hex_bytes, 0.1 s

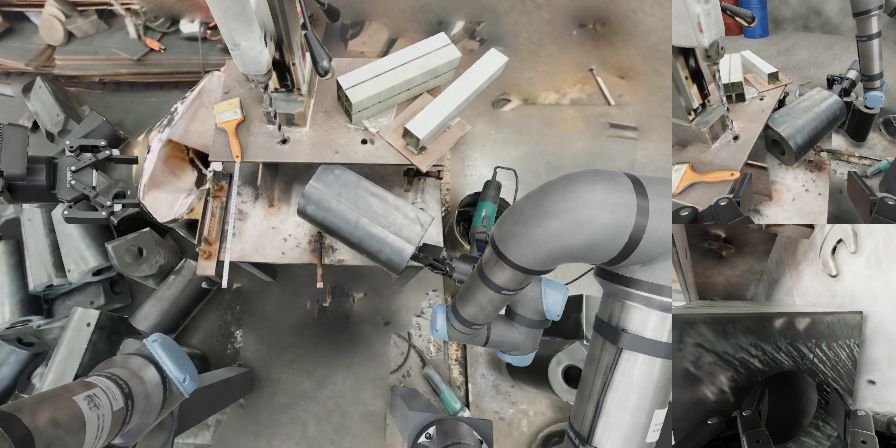R 146 832 191, -81 41 42, 35 91 -20, 56. L -371 527 253, 84 50 19, 22 1 -98, 82. Camera 893, -5 95 31, 100 5 0

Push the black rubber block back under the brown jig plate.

8097F08118008008005A28008008008008008000FD
